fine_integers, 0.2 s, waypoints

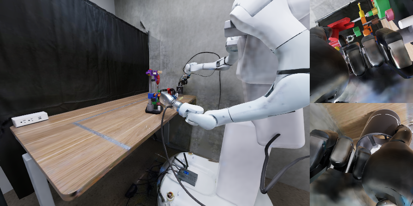R 508 -607 112, 1 8 -100, -48 87 6, 81, tips -34 -117 246, -33 -216 246, -5 -143 145, 21 -137 143, 37 -147 131. L 351 81 186, 26 -93 26, 95 19 -26, 12, tips -39 156 227, -40 181 227, -20 155 132, 0 156 130, 15 166 116. Camera 20 779 294, 52 -82 -26, -84 -54 0
50775,-60723,11196,-7775,30151,1135,8109,-3371,-11684,24627,-3339,-21649,24553,-514,-14259,14471,2061,-13748,14333,3666,-14740,13109,35071,8117,18599,7070,12481,-13178,1241,-3909,15568,22675,-4033,18062,22656,-1979,15468,13238,16,15576,13026,1473,16590,11579

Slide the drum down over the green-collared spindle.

52249,-58977,11862,-8631,29887,1410,3764,-3372,-11684,24627,-3334,-21635,24556,-505,-14239,14489,2054,-13760,14316,3663,-14747,13104,35071,8117,18598,7075,12482,-13172,0,-3915,15551,22684,-4030,18055,22652,-1979,15469,13238,19,15571,13034,1473,16590,11579
